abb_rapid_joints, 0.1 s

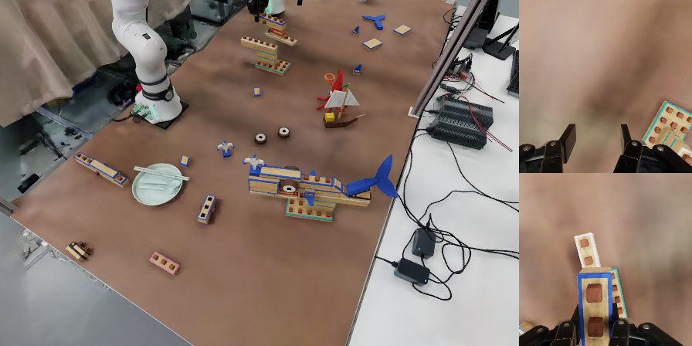R joints 70 8 2 -116 -2 124 -96, 180 21 228, 3 -1 -100, 18 98 0, 32. L joints -65 -19 17 -143 6 124 -79, 294 219 247, -1 1 -100, 45 -89 -1, 52. Camera 838 -1160 901, -28 50 -82, 88 48 -1
T_ROB_R: MoveAbsJ [69.9,8.4,2.2,-116.3,-2.1,124.4,-96.2], vmax, fine, tool0;
T_ROB_R: g_MoveTo 32.2;
T_ROB_L: MoveAbsJ [-65.1,-18.7,17.2,-142.9,6.3,123.5,-78.6], vmax, fine, tool0;
T_ROB_L: g_MoveTo 52.1;

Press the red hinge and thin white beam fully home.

T_ROB_R: MoveAbsJ [67.3,9.8,1.3,-116.3,-0.4,125.8,-108.3], vmax, fine, tool0;
T_ROB_R: g_MoveTo 0.3;
T_ROB_L: g_MoveTo 52.6;
